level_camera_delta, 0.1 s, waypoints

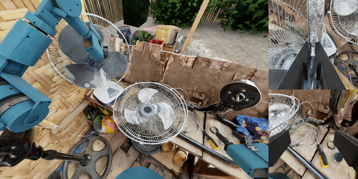R 412 504 121, -4 53 85, 100 0 4, 71. L -194 268 508, 14 88 46, 21 43 -88, 8. Camera 727, -5 76 65, 100 7 0

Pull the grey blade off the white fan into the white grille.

R500500500501500500501 L501500496501500502493
